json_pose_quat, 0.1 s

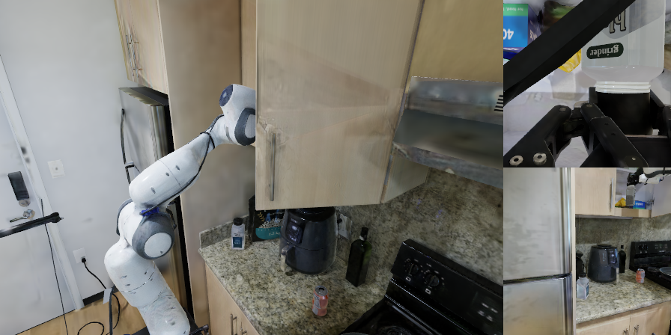R 610 -7 809, 93 -11 -35, 12 99 1, 48. Camera -156 -664 1048, 57 72 -40, 79 -62 0
{"arm": {"position": [0.610, -0.007, 0.809], "rotation": [0.570, 0.053, 0.819, -0.031], "gripper": 0.048}}

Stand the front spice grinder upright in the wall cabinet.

{"arm": {"position": [0.653, -0.012, 0.818], "rotation": [0.580, 0.038, 0.813, -0.031], "gripper": 0.007}}
